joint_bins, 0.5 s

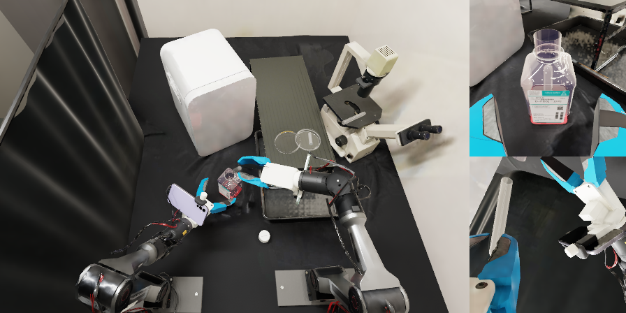R joints 4 67 -57 63 60 -145, 303 -18 301, 39 81 -43, -91 28 -29, 12. L joints -19 77 -9 24 -42 126, 325 50 102, 72 -59 -38, -64 -77 -2, 120. Camera -93 9 1052, 51 -1 -86, -4 -100 -1

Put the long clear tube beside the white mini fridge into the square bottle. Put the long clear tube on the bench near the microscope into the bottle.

130 127 128 127 127 129 13 133 131 129 136 129 124 217
